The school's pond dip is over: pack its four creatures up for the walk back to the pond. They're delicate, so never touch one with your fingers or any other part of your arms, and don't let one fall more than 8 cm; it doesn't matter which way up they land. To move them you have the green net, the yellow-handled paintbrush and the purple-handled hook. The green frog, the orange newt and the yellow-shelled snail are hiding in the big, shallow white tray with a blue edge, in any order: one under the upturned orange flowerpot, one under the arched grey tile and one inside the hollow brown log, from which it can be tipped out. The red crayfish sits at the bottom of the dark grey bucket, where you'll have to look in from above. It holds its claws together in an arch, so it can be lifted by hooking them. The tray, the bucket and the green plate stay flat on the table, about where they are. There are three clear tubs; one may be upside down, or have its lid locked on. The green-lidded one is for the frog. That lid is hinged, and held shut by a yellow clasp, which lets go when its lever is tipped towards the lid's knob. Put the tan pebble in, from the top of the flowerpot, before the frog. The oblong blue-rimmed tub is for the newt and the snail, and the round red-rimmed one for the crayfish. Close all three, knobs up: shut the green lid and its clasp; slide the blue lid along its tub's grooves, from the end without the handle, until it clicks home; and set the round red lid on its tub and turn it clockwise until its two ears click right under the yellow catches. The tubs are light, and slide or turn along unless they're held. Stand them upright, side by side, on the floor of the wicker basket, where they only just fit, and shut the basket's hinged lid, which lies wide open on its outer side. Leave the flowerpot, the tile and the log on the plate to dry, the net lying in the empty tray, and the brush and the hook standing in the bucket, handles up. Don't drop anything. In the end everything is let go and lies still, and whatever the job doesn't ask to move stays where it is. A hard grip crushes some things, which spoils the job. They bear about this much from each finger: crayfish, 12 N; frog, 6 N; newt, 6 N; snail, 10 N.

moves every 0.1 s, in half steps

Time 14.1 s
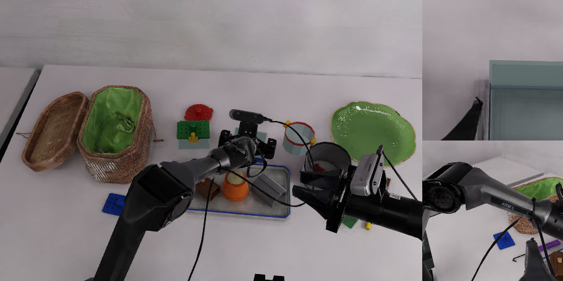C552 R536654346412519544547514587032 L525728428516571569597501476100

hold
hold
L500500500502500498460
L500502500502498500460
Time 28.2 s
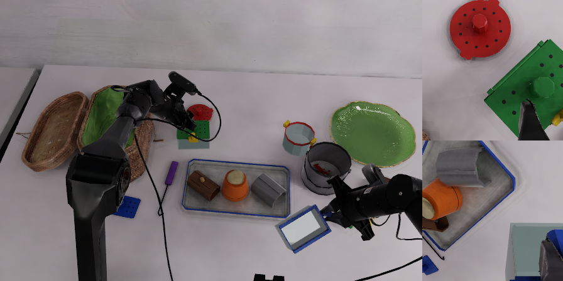C552 R562704359460587527551546427013 L482712433536584540573501432038

R530536502458532507490
R530536500459532509490
R528536500459532509490
R528534500459530509490
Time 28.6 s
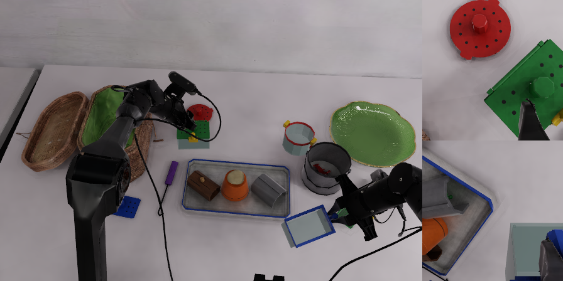C552 R567710360461591515536530412013 L482712433536584540573501432038

R528536498456530507490
R528536498456530507490
R528546496458530507490
R526552496464526506490
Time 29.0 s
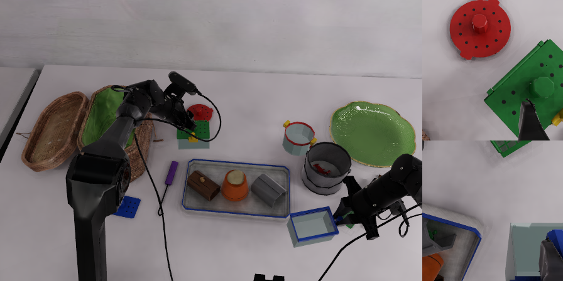C552 R572718361459591502520511403013 L482712433536584540573501432038

R518544495472520504490
R508538495482512503490
R502534496490508503490
R502532496494506502490
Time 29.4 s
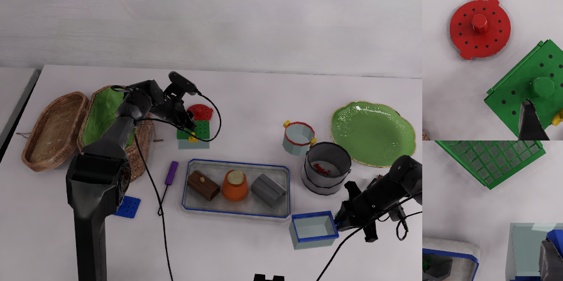C552 R574724361458591496514502401013 L482712433536584540573501432038

R502530494496504502490
R502526494
R500524494
R500522494
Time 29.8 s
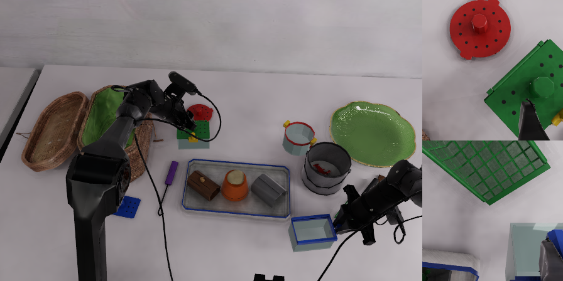C552 R574728361458591496514502401013 L482712433536584540573501432038

R500518494
R499516492
R499516492
R499512492
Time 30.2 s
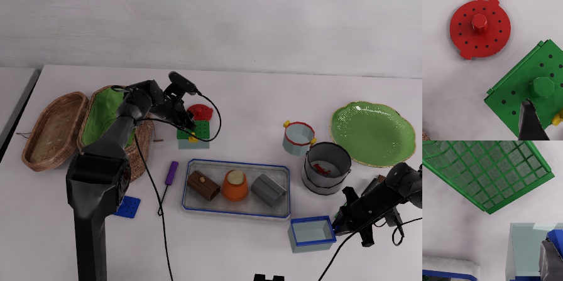C552 R574730361458591497514503401013 L482712433536584540573501432038

R499510492
R499506492
R499504492
R499504492
R499504492
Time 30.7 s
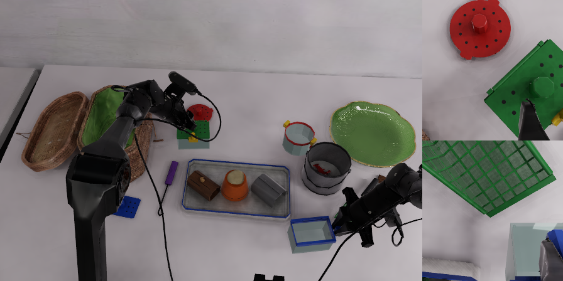C552 R574730361458591497513503401013 L482712433536584540573501432038

R499504492
R499504492
R500504494
R500502494
R500502494
R500502494
R500502494
R500502496
R500502496
R500502496
R500502496
R500502496
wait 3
R500502498498500500516 L509520507
